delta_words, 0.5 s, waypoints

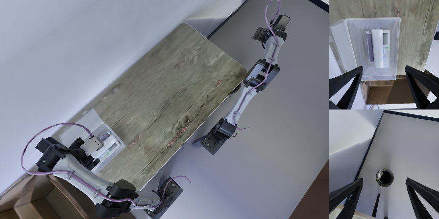R 613 865 696, 30 76 58, 88 0 -47, 87. L -334 792 9, 10 99 10, 70 0 -72, 89. Camera 990, 0 96 27, 100 0 0

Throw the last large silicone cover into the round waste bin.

R down 2 near 1 tipaway 0 close 1 L tipaway 0 open 1
